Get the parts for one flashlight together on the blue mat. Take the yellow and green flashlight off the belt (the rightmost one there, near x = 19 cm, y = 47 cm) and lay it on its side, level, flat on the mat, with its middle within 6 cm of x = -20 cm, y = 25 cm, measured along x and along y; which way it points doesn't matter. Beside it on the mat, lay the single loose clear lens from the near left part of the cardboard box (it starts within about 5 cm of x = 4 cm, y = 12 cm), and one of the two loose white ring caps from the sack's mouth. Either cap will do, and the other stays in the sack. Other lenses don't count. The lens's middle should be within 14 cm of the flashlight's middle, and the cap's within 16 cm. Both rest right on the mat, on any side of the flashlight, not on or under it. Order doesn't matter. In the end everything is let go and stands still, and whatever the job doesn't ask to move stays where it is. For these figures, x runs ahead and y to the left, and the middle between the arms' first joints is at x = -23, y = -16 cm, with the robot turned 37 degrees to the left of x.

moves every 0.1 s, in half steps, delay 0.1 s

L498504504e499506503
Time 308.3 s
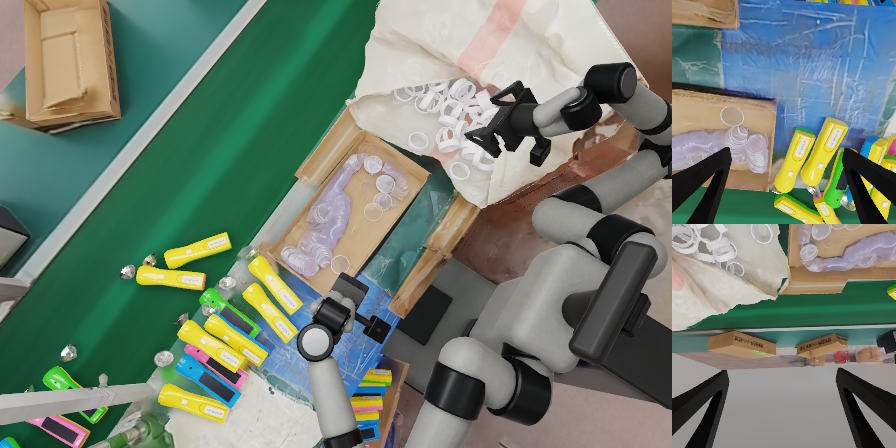C577 R572729356448576538441499420090e665734339 L503778265500600499449499414089e521715184

L487514513503498501500e494522509
L477530527504498499500e489546519
L468544543507498500500e484566534
L475558560507500500500e481580548
L486566574504504499500e482584564
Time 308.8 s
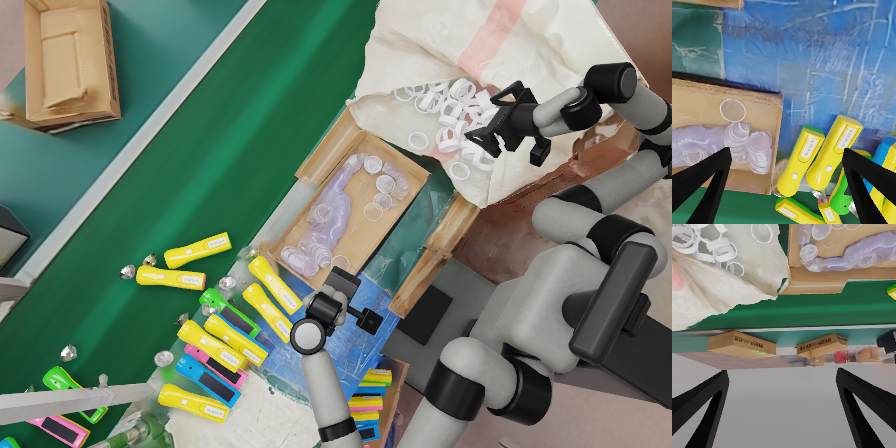C577 R572729356448576538441499420090e665734339 L499786271500600502451502413089e520724189

L500570584502508499500e484582578
L512566590500512500500e487572585
L522560588498514501500e490560586
L527548581497516502500e494546578
L523534564498514504500e497532564
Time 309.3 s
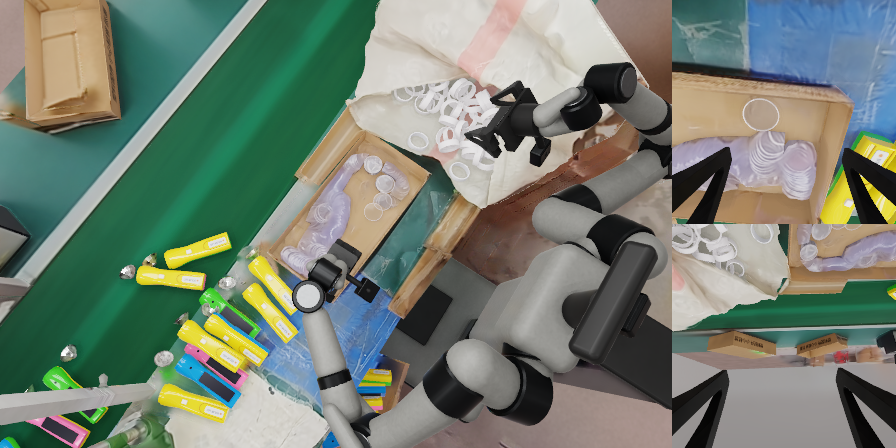C577 R572729356448576538441499420090e665734339 L502804290502600501445502417089e517742205

L513516542499510503500e499518542
L501504516e499506517
L494500502
L493500497
L493500497
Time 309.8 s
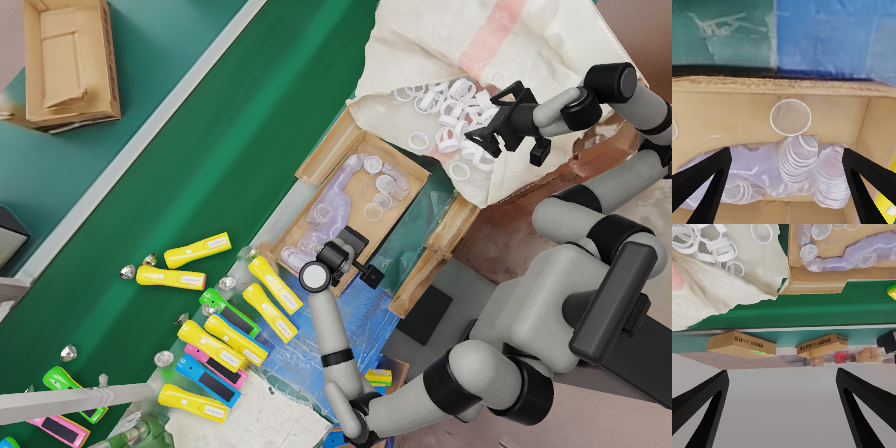C577 R572729356448576538441499420090e665734339 L505807297502600501440502420089e517746213

L494500499
L493500497
L496500498
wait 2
L499520498498500501487
L499540498500500500487
L503558501502500499480
